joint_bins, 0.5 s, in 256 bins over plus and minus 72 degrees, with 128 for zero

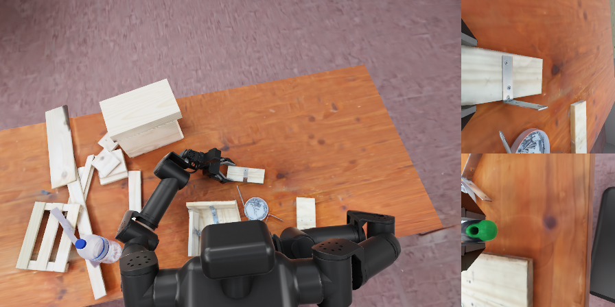R joints -33 -54 87 -150 82 -8 89, 173 -78 56, 38 11 -92, -17 98 5, 25. L joints -33 22 -42 -75 1 7 -72, 440 -9 18, -15 -81 -57, -98 19 0, 64. Camera -10 0 1226, 41 -1 -91, -7 -100 -2

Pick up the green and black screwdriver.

130 131 132 134 136 126 126 0 128 128 128 128 128 128 128 56
